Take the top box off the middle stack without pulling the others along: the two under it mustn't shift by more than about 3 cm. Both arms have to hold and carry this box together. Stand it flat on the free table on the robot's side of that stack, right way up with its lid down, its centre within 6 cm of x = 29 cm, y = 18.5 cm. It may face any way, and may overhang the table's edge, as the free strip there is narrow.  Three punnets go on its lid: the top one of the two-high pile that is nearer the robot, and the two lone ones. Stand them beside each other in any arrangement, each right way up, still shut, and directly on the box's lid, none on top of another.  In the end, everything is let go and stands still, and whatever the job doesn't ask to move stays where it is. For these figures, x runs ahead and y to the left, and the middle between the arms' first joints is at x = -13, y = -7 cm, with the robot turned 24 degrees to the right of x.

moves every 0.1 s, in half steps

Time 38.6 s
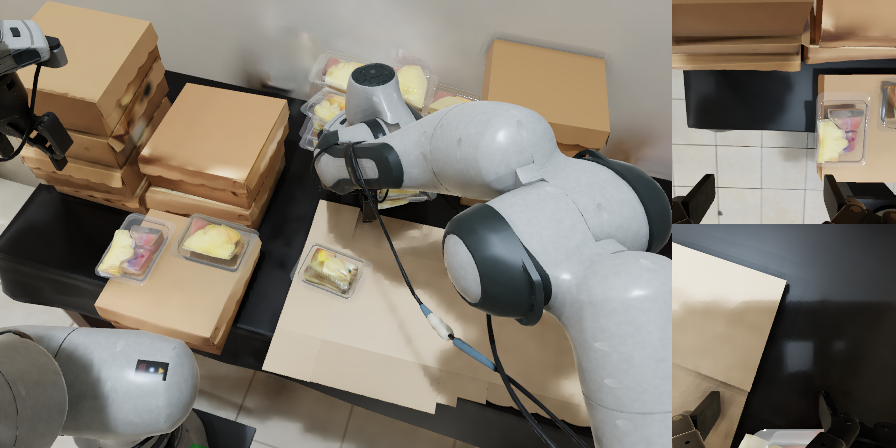C557 R516740418501600500494500600083e553614320 L387666385498600496596501473089e422566276

hold
hold
hold
hold
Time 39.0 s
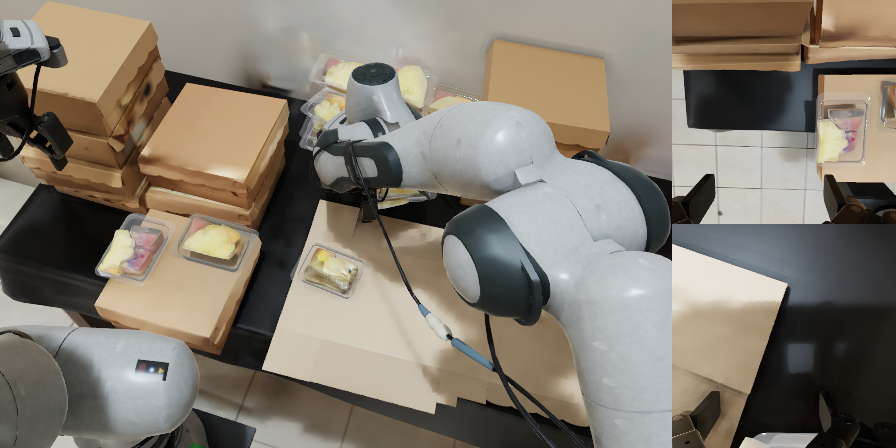C557 R515740418500600499494501600083e552615320 L387666385498600496596501473089e422566276

hold
R502496508507500496500
R504490516512500491500
R506480533528502481500
R509468551542504469500
R515464552547506466500
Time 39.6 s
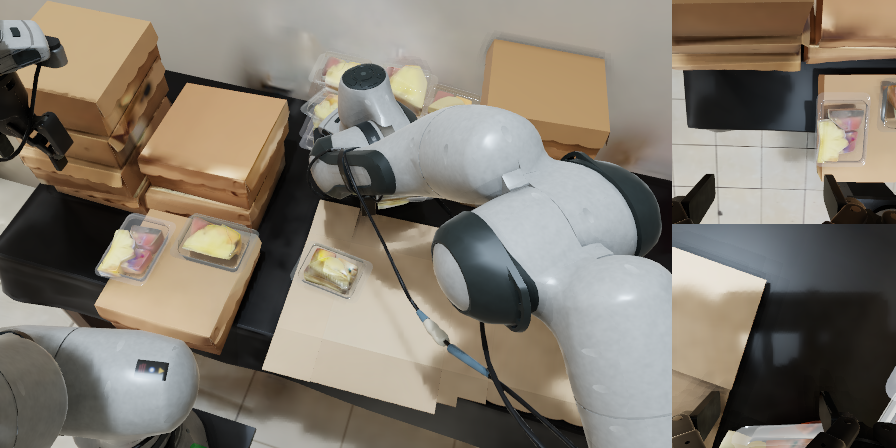C557 R516738423507599509494491599083e549615319 L387666385498600496596501473089e422566276

R519466543544504469500
R536474528536504479500
R556482519528504487500
R572486509519504493500
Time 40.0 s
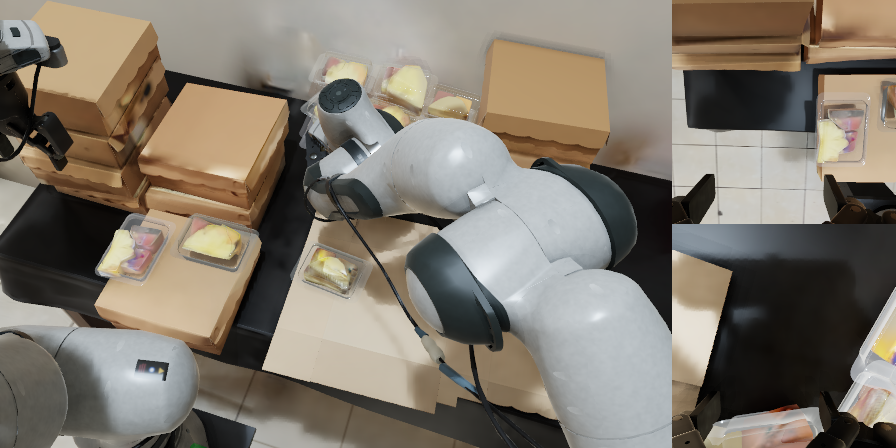C557 R519737428517596524493477597083e543614316 L387666385498600496596501473089e422566276

R578486499513502495500
R567484488503502497500
R554484478498500499500
R535488469487500499500
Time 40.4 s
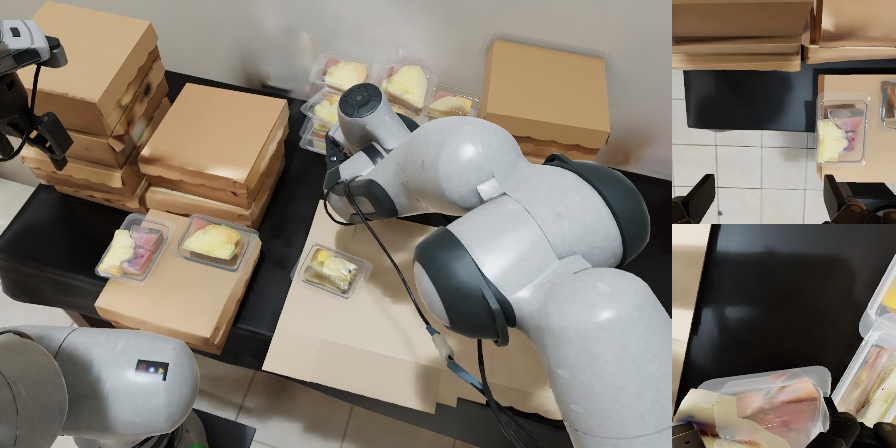C557 R527738428520595525494476597083e545613316 L387666385498600496596501473089e422566276

R521494460477498498500
R510496456475498498500
R505496462477498499500
R502494475486500501500
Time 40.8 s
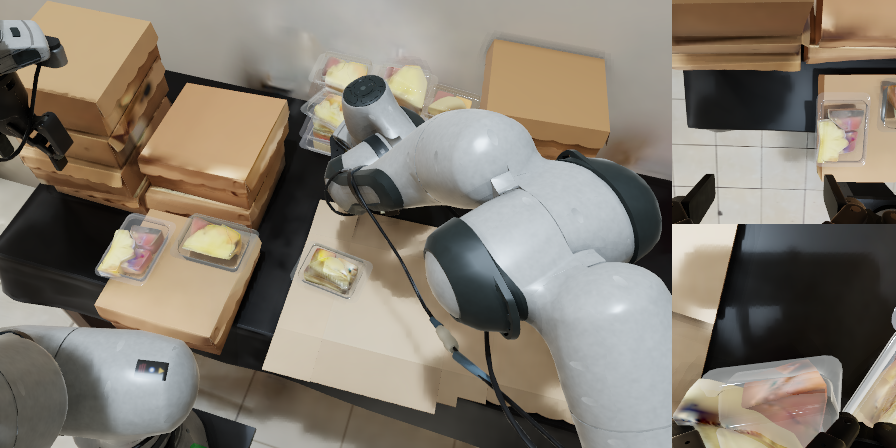C557 R530738424521597514493487599083e548612317 L387666385498600496596501473089e422566276

R500494484492500500500
R501494487
R500494490
R500494492
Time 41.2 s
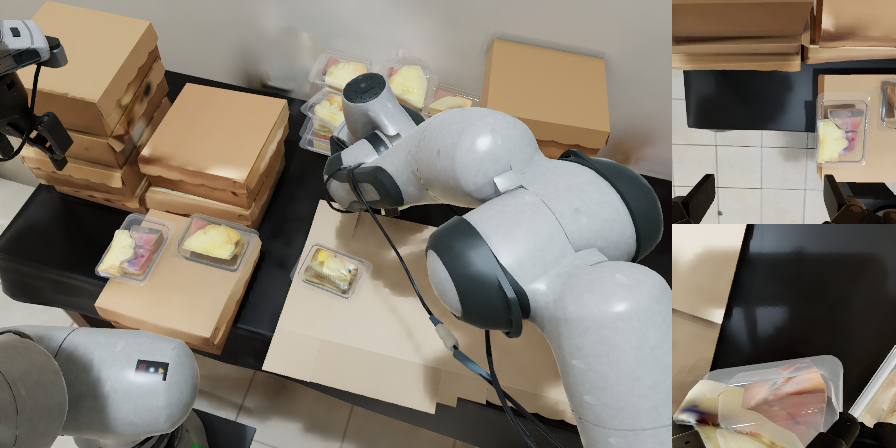C557 R530738423521597512493489599083e548612318 L387666385498600496596501473089e422566276

R500494492
R500494494
R501492496
R503492495
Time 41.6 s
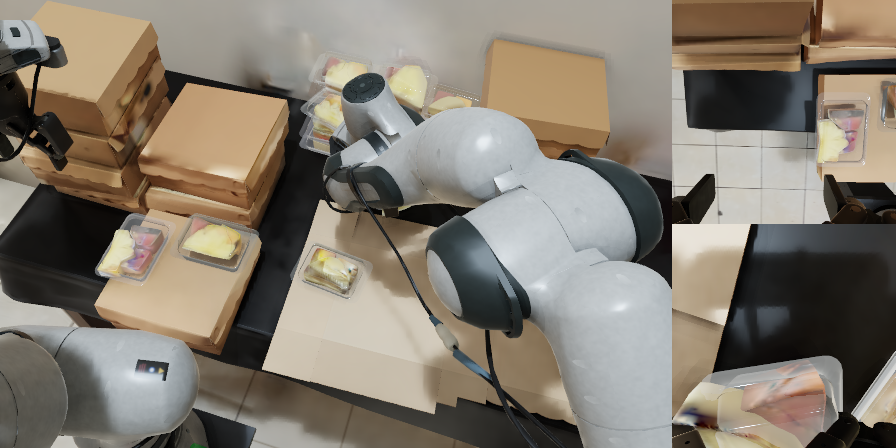C557 R530738422521597511493490599083e548612318 L387666385498600496596501473089e422566276

R501492498
R501494498
R503496497
R503498497
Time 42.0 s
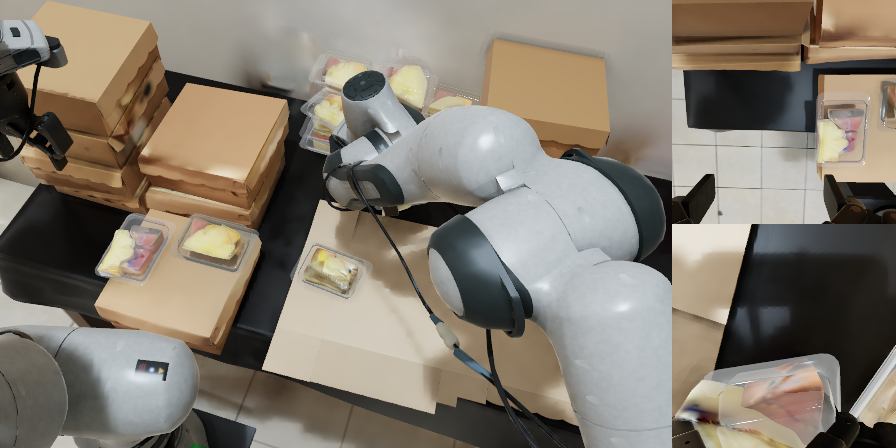C557 R530738422521597511494490599083e548612317 L387666385498600496596501473089e422566276

R503500497
hold
hold
hold
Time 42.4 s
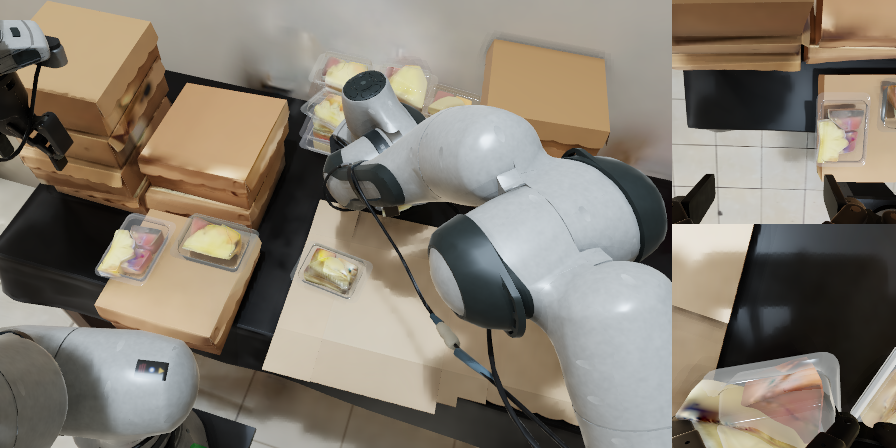C557 R530737422521597511494490599083e549611317 L387666385498600496596501473089e422566276

hold
hold
hold
hold
R500500502500500500460
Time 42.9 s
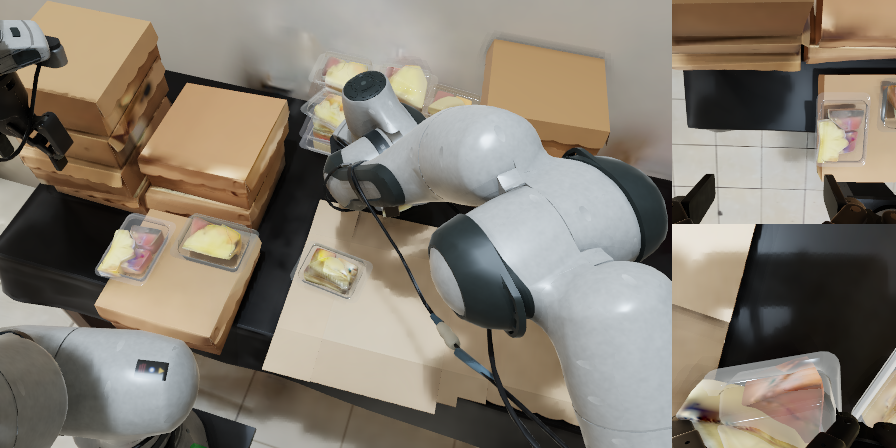C557 R530737422521597511494490599082e549611317 L387666385498600496596501473089e422566276

R500500502500500500460
R500502502500500500460
R500502502500500500460
R500504500500500500460
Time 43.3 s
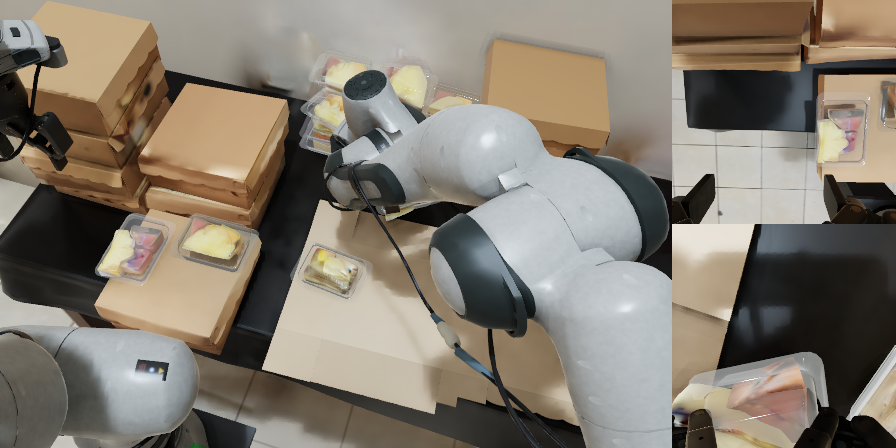C557 R530737422521597511493490599064e549611317 L387666385498600496596501473089e422566276

R500504502500500500460
R500504502500500500460
R500504502
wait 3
R498490500
R498478499
R496440493
R495402487
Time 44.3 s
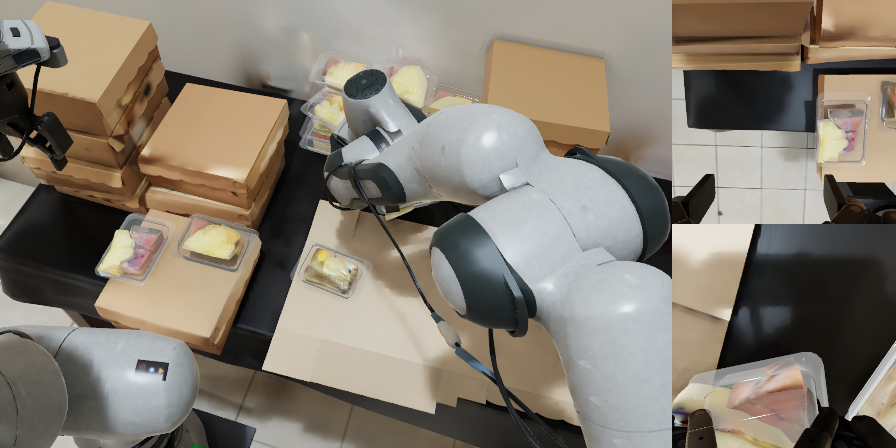C557 R530736422520597511493490599064e549610316 L387666385498600496596501473089e422566276

R492354475
R489318466
R470308446498504500490
R452312430496506501490
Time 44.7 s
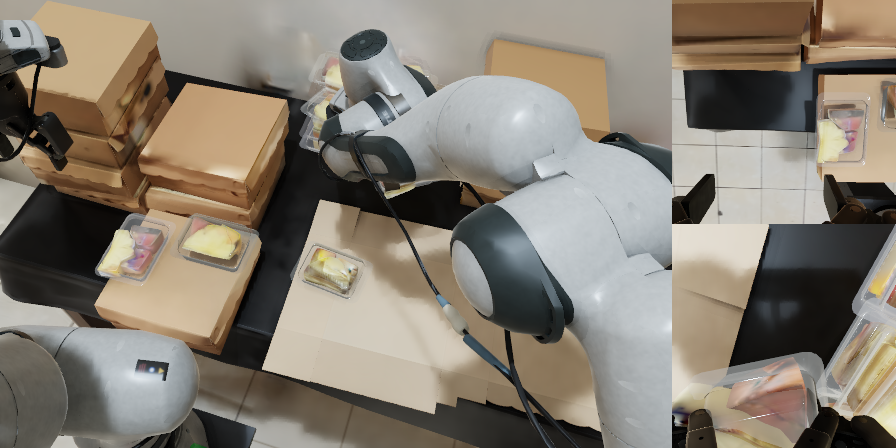C557 R527714420520597512494490599064e551599310 L387666385498600496596501473089e422566276

R417350407494510500490
R391386393492514500490
R369430386492518500490
R357460387492522500490
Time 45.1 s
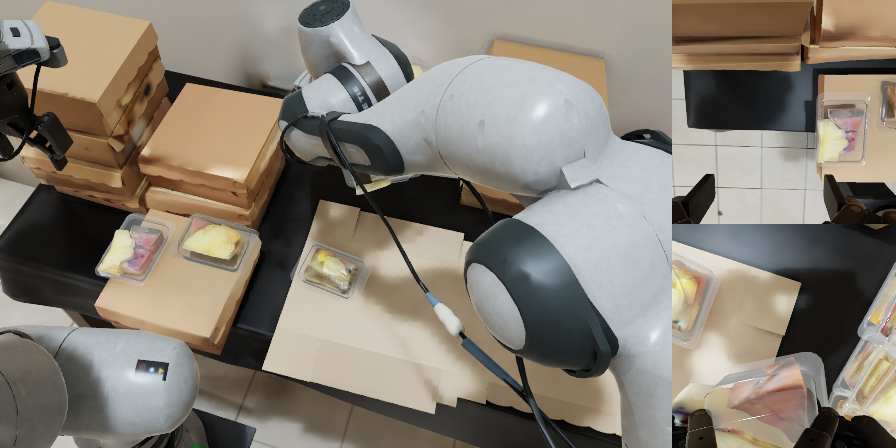C557 R511697406520598507498493600064e550590302 L387666385498600496596501473089e422566276

R354476392492524500490
R353480396492526500490
R352476401490526502490
R347474406490526502490
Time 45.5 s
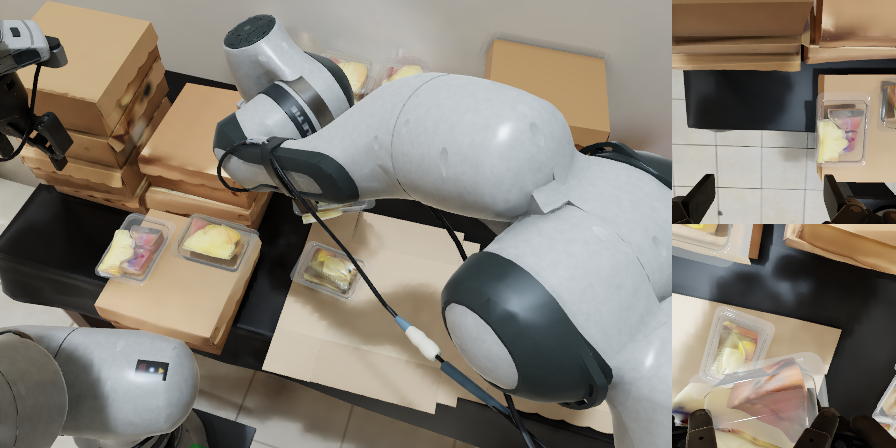C557 R490696390521598502507497600064e544590297 L387666385498600496596501473089e422566276

R343478409490526502490
R340484410490524502490
R337490409490524502490
R337494409490522502490
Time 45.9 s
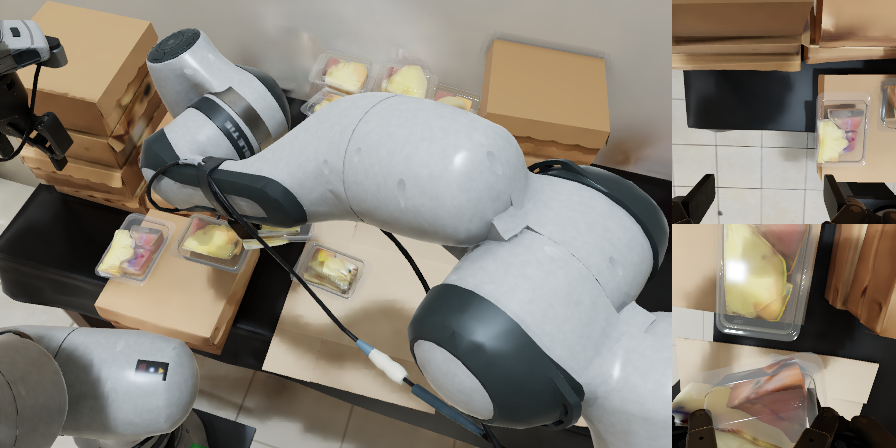C557 R469693375520598496515501599064e536593295 L387666385498600496596501473089e422566276

R337496407492520502490
R338498404492520502490
R348508410492518502490
R357518414492518502490
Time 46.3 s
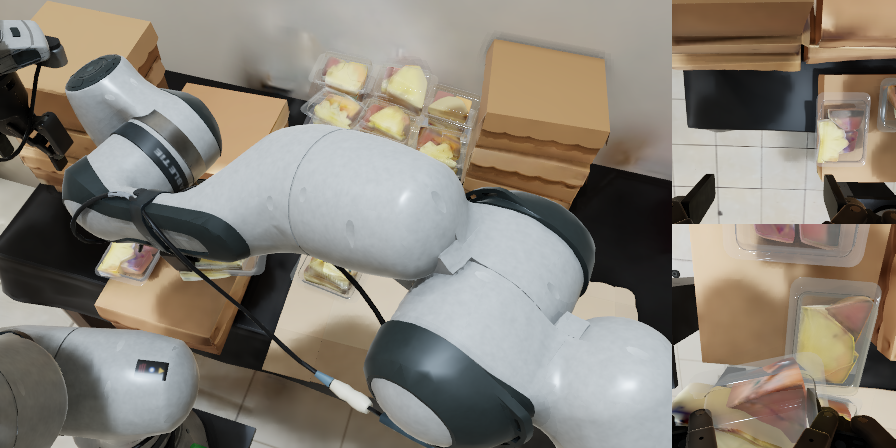C557 R448694360519598492522504597063e528601294 L387666385498600496596501472089e422566276

R388542437494514501490
R413562456494512501490
R444566475496510501490
R464560486496508501490
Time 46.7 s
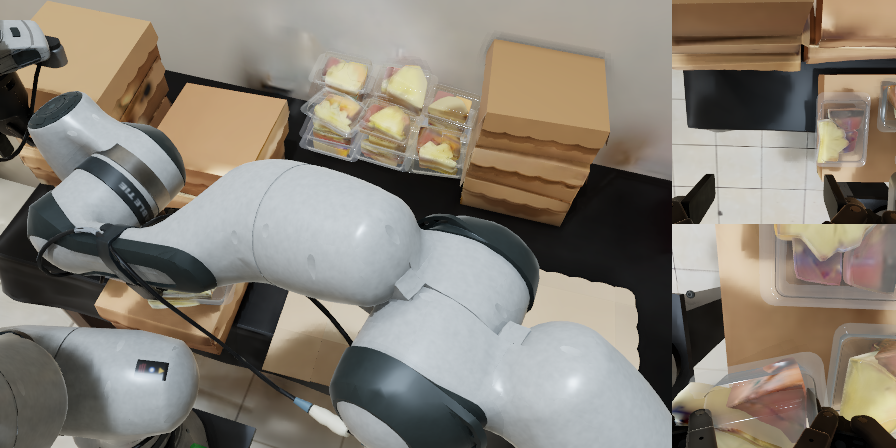C557 R438703354519598490525505597063e521609294 L387666385498600496596501472089e422566276

R471544493497508503490
R472532495499506504490
R472526495499506504490
R474524494499506504490
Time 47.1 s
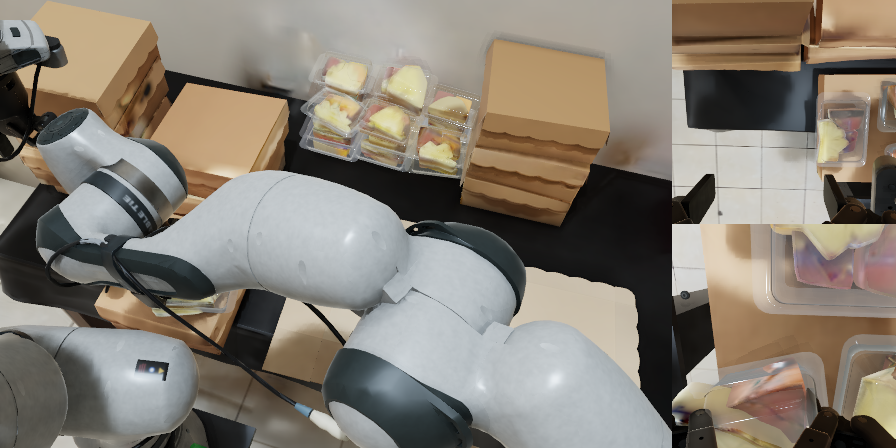C557 R438709354520597489525506597063e520613295 L387666385498600496596501472089e422566276

R474522494499506504490
R474522494499506504490
R474514494499506504490
R474508496500506506490
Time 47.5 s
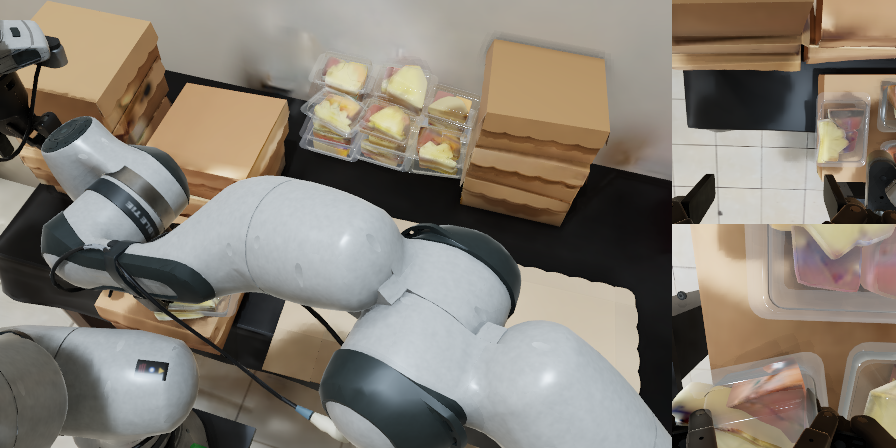C557 R438713353520597489525506597063e519615295 L387666385498600496596501472089e422566276

R474500496501506506490
R474498494501506506490
R478496493499506504490
R480496493499506504490
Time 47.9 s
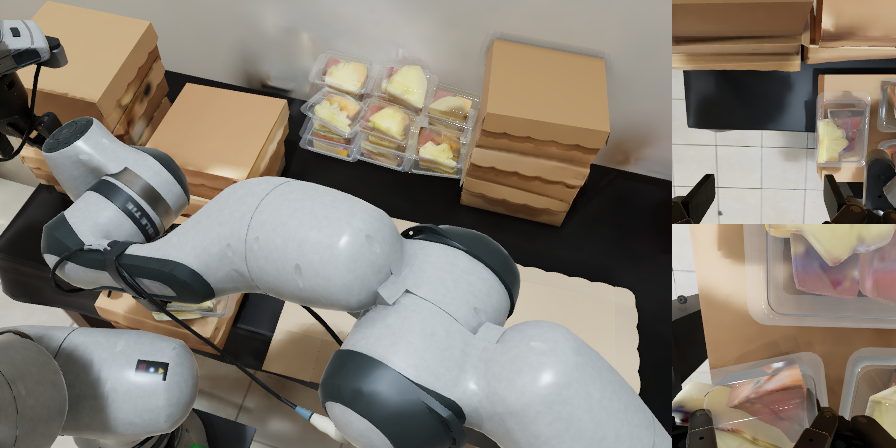C557 R437713354519598489526506596063e519615295 L387666385498600496596501472089e422566276

R482498494
R487498497
R491502498
R496502501
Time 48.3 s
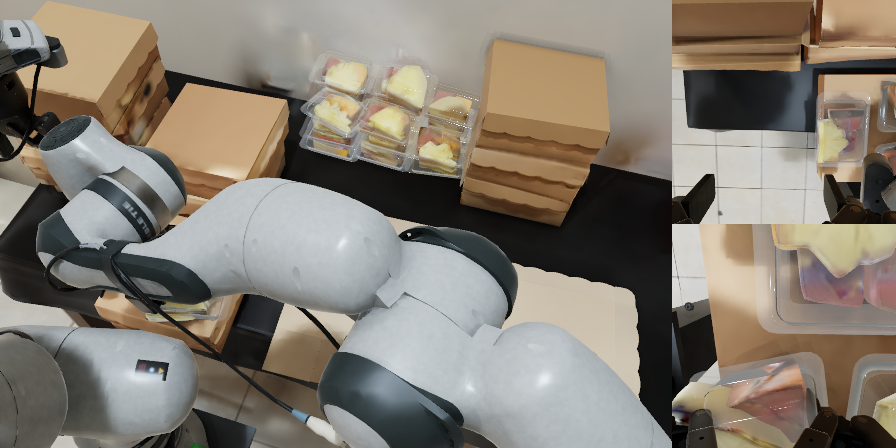C557 R434712352517598488528507596063e519615295 L387666385498600496596501472089e422566276

hold
R501502504
hold
hold
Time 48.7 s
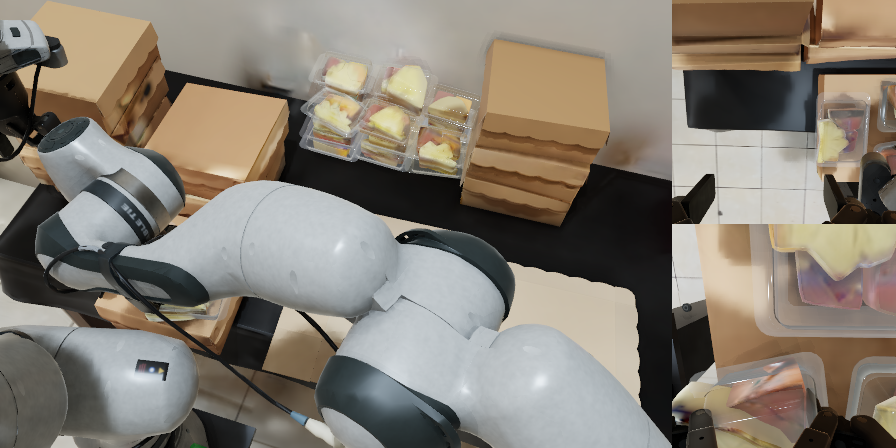C557 R434713353517598488528506596063e518616295 L387666385498600496596501472089e422566276

hold
hold
hold
R501498498500498500527
R501498498500498500527
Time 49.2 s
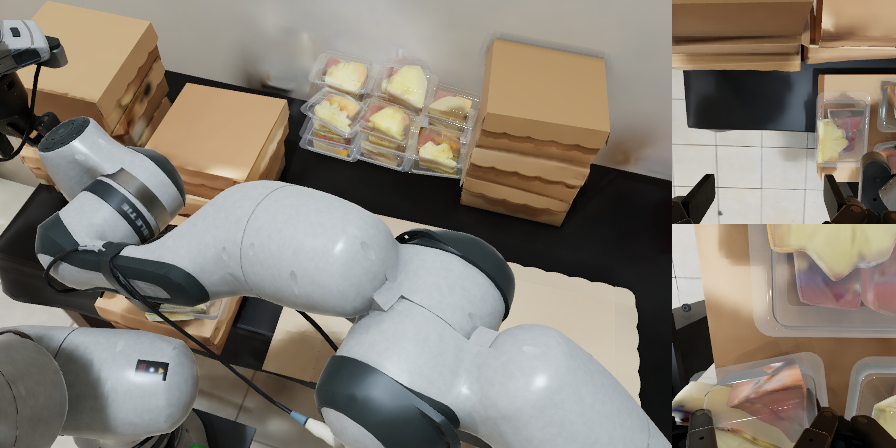C557 R434713353517598489528506596067e518616295 L387666385498600496596501472089e422566276

R501496498500498500527
R501496498500498500519
R500482500500498498510
R499468502
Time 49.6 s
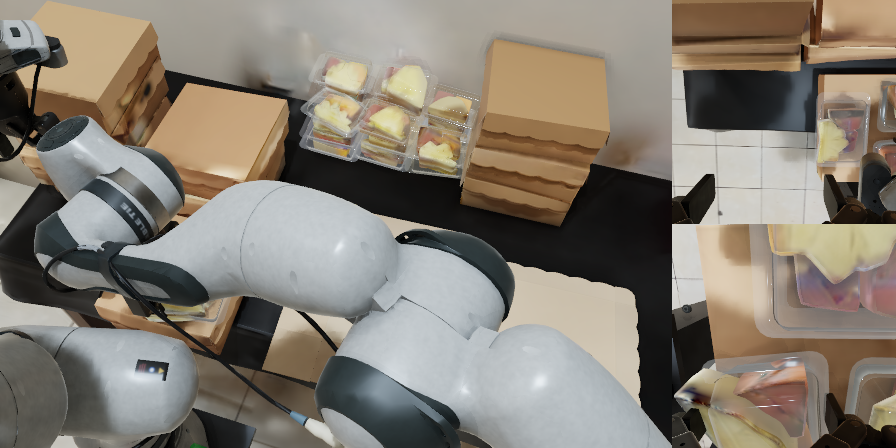C557 R434712353517598489528506596089e518616295 L387666385498600496596501472089e422566276

R495442503
R493422506
R496394507
R496374509
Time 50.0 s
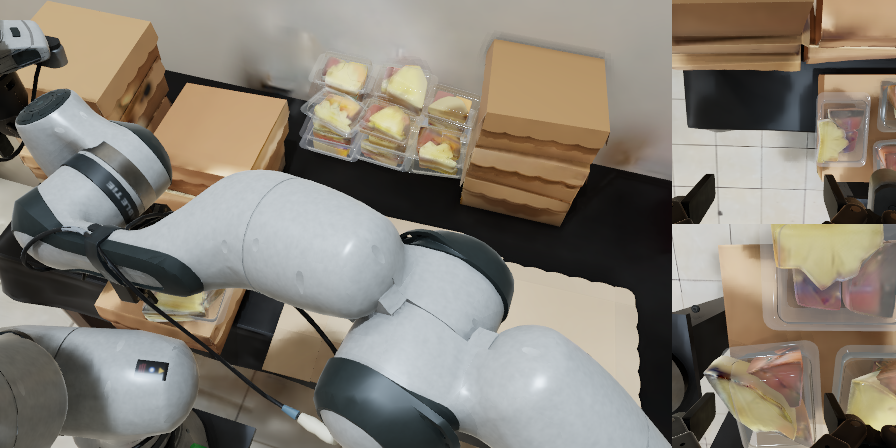C557 R432699354517598489528506596089e518615295 L387666385498600496596501472089e422566276

R527376502
R558384492
R582410484
R605426476497498495500
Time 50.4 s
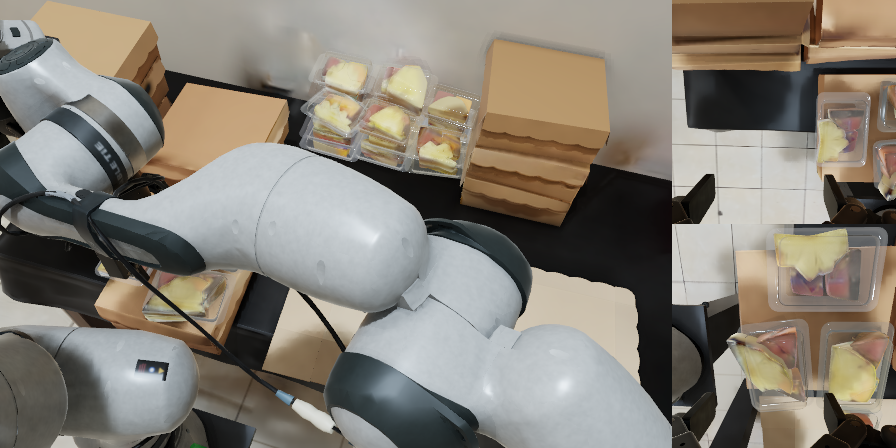C557 R435683355516598490529505596089e521609293 L387666385498600496596501472089e422566276

R599448474495498495500
R584468475
R560486477
R540500480
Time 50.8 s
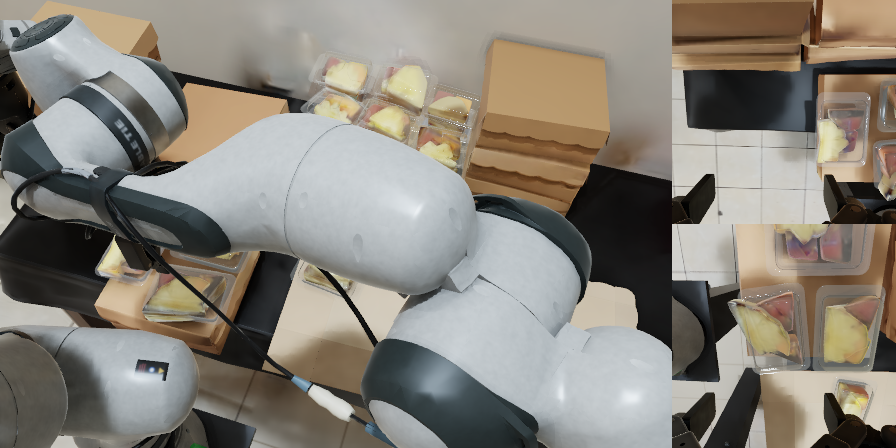C557 R444677353518598489529506595089e527598291 L387666385498600496596501472089e422566276

R527506483
R519506487
R517504492
R515500492
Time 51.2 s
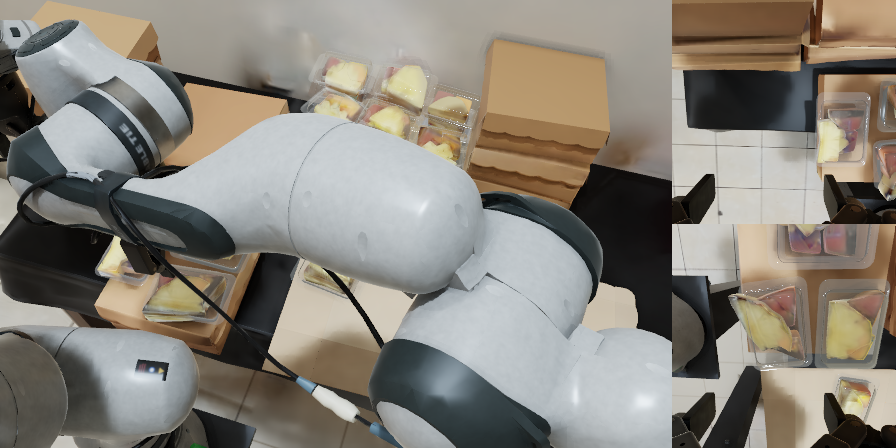C557 R446677353518598489529506596089e529596290 L387666385498600496596501472089e422566276

R513498493
R511500493
R507502494
R503504495
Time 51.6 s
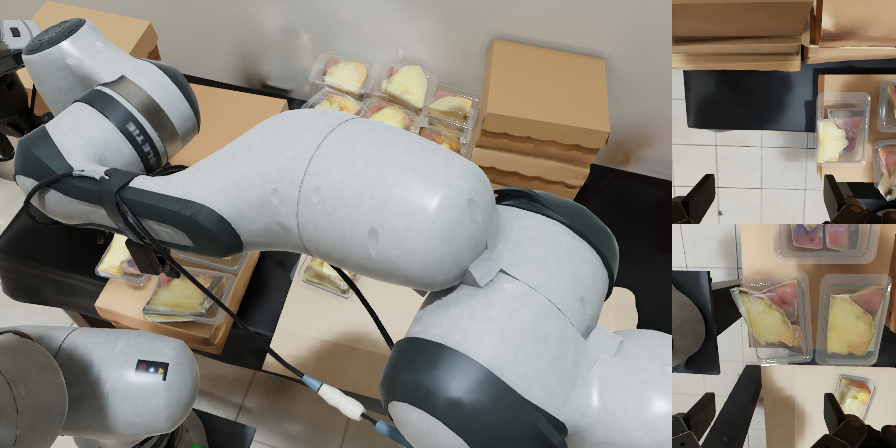C557 R447677352518598488528506596089e530594289 L387666385498600496596501472089e422566276

R500504498
R496504501
R497502503
R497500503
R497500503
R497500503
R497500503
R497500503
R497500503
R497500503
R497500503
R497500503
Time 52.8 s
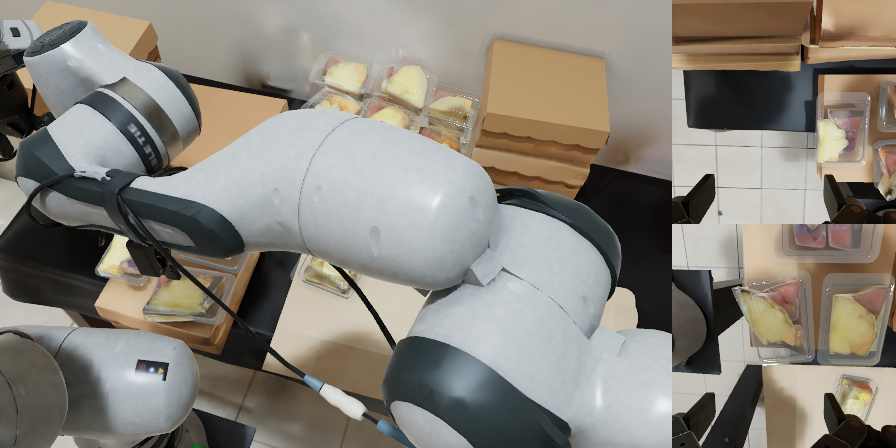C557 R447677351518598488528507596089e530593289 L387666385498600496596501472089e422566276

R497502503
R499502502
R499504502
hold
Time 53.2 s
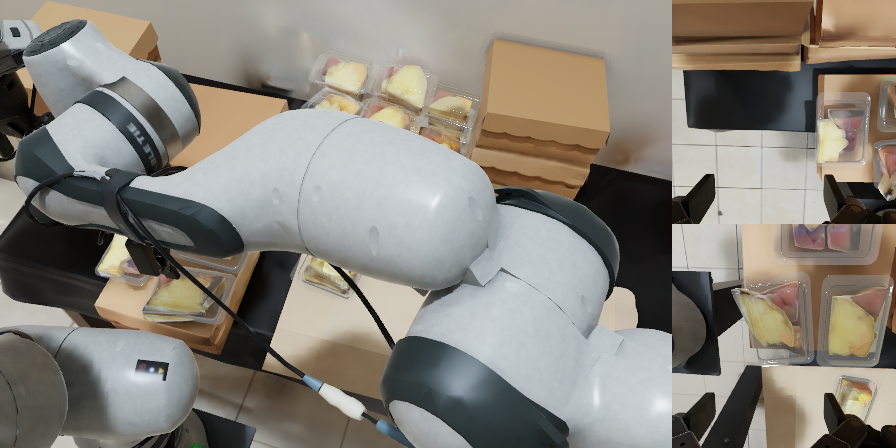C557 R447677352517598488528507596089e530594289 L387666385498600496596501472089e422566276

hold
hold
hold
R504498499
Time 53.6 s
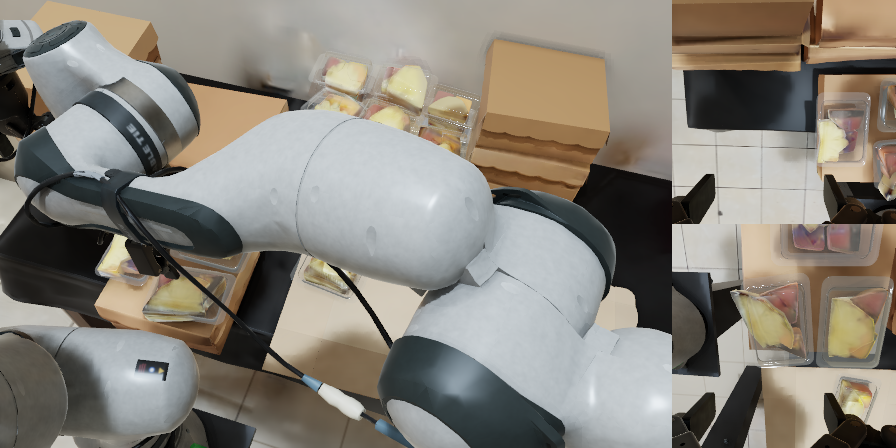C557 R447678352517598488528507596089e530594290 L387666385498600496596501472089e422566276

done
